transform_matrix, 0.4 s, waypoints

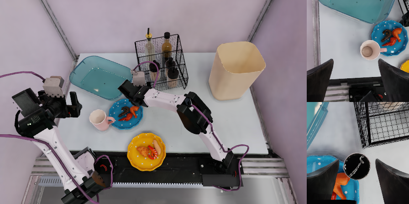R 370 85 86, 78 1 -62, 3 -100 2, 70. L 186 354 290, 81 -7 -58, -8 -100 1, 86. Camera -198 -23 943, 52 4 -86, 1 -100 -4
right matrix: 0.620 0.029 0.784 0.370 0.037 -0.999 0.008 0.085 0.784 0.024 -0.621 0.086; gripper: 0.070
left matrix: 0.577 -0.077 0.813 0.186 -0.040 -0.997 -0.066 0.354 0.816 0.006 -0.578 0.290; gripper: 0.086

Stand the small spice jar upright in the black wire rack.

right matrix: 0.617 0.034 0.786 0.369 0.031 -0.999 0.019 0.087 0.787 0.013 -0.617 0.088; gripper: 0.015
left matrix: 0.577 -0.078 0.813 0.186 -0.040 -0.997 -0.067 0.354 0.816 0.006 -0.578 0.290
